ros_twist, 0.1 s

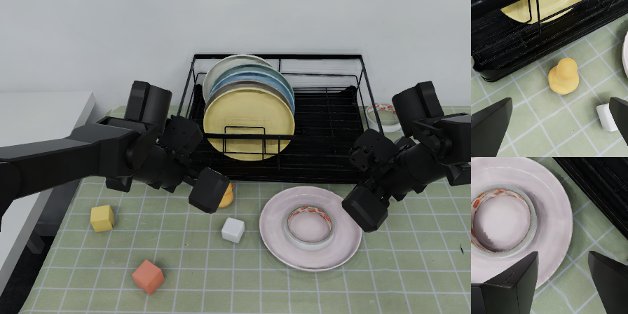R 432 -180 78, 35 36 -87, 72 -70 0, 39. L 466 112 107, 47 -35 -81, -60 -80 0, 77. Camera 1 33 630, 70 1 -71, -4 -100 -4

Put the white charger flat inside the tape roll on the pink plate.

right_twist: {linear: {x: -0.019, y: -0.029, z: 0.028}, angular: {x: -0.14, y: 0.18, z: -0.97}}
right_gripper: {position: 0.053}
left_twist: {linear: {x: 0.000, y: 0.000, z: 0.000}, angular: {x: 0.00, y: 0.00, z: 0.00}}
left_gripper: {position: 0.077}
